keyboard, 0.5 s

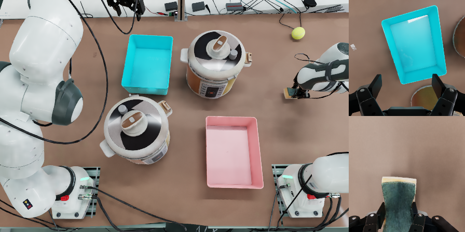R 603 996 470, 0 100 -1, 0 -1 -100, 45. L -196 674 664, 0 100 0, 94 0 -33, 83. Camera 1047, -2 94 33, 100 2 0

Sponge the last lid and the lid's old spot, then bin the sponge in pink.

R> a1 r6 q1 x40 L> x1
